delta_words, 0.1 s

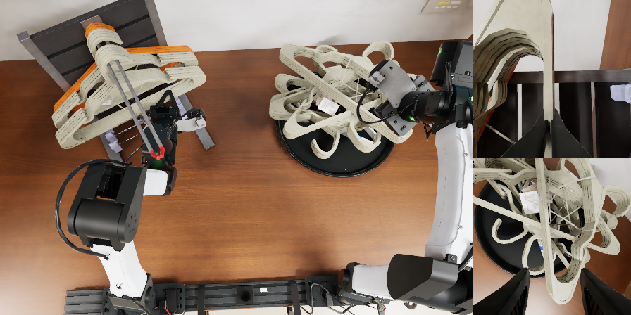R 316 610 359, -9 84 54, 71 -33 62, 46. L -187 746 471, -2 2 100, 0 100 -2, 4. Camera 900, -1 93 36, 100 1 0

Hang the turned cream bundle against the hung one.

R left 1 down 4 away 2 ccw 4 tipright 1 L left 1 down 8 away 6 tipleft 1 close 4
